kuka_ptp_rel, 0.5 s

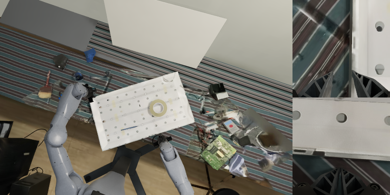R joints 14 -25 -41 -110 91 40 -4, 413 -209 26, 29 24 -93, 64 -77 0, 0. L joints -7 -49 44 -43 -61 24 -60, 539 376 42, 13 -18 -97, -77 -64 2, 27. Camera 481 -78 1415, 13 5 -99, 34 -94 0

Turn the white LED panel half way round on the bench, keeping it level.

R: PTP_REL {A1 -0.11, A2 0.03, A3 -0.08, A4 0.00, A5 -0.07, A6 -0.15, A7 -0.05}
L: PTP_REL {A1 -0.37, A2 -0.24, A3 -0.14, A4 1.11, A5 -0.08, A6 -0.30, A7 -0.41}
L: GRIP(26.8)
